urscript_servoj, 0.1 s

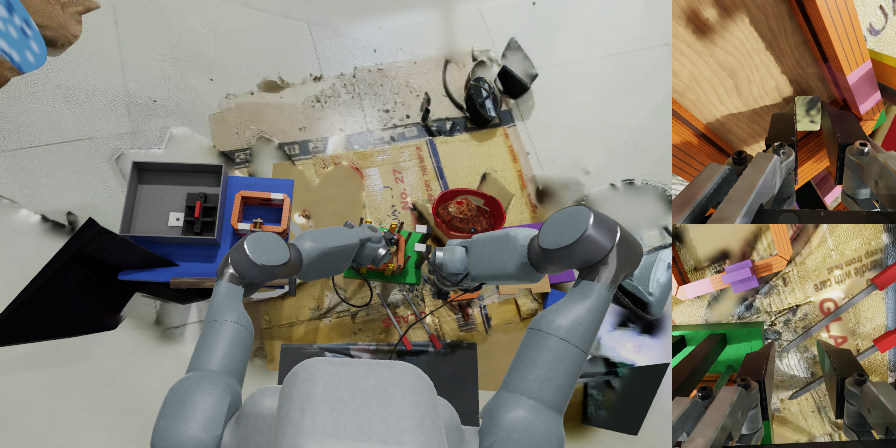R joints 33 64 -128 95 -113 22 8, 374 -237 149, 0 -1 -100, -100 5 -1, 29. L joints 2 -92 93 -48 162 -15 -19, 513 -125 59, 28 -31 -91, 78 -48 40, 15. Camera 71 31 1518, 33 1 -95, 6 -100 1
servoj([0.5760, 1.1240, -2.2420, 1.6595, -1.9679, 0.3869, 0.1355]) # right
rq_move(182) # right
servoj([0.0290, -1.5977, 1.6308, -0.8347, 2.8231, -0.2547, -0.3314]) # left
rq_move(217) # left

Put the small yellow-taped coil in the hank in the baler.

rq_move(170) # right
rq_move(255) # left
